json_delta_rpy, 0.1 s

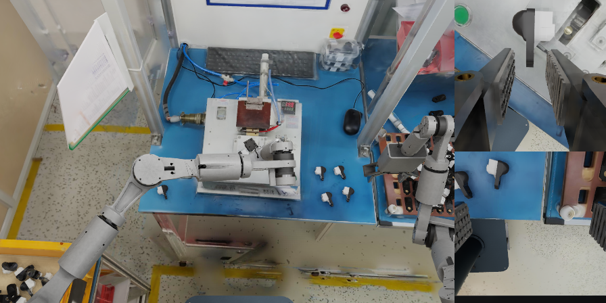R 457 -427 199, 1 -3 -100, -2 -100 3, 81. L 499 -22 238, 33 19 -92, 53 -85 1, 24. Camera 0 17 1302, 45 2 -89, 1 -100 -2

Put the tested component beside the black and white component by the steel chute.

{"left": {"position": {"x": 0.1, "y": -0.2, "z": -1.2}}}
